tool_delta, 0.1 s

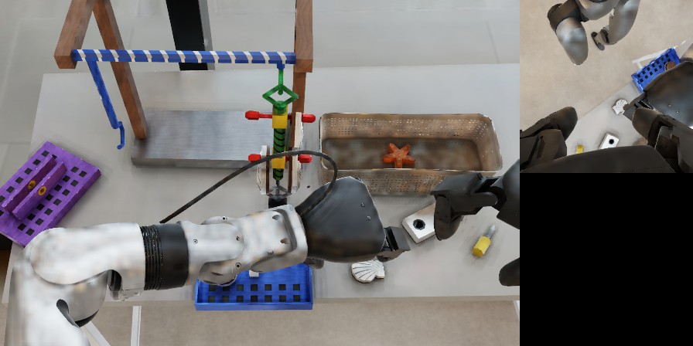R 181 474 227, -36 92 -13, -81 -24 54, 52, tips -23 67 126, -22 128 118, -53 60 57. L 91 620 290, 16 97 18, 99 -17 3, 59, tips 6 48 129, 6 117 134, 42 40 58. Camera 702, -2 83 55, 100 2 0

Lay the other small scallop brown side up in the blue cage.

R499501496498499501506t500501500i500499500m500500500 L506504516508504503497t500500500
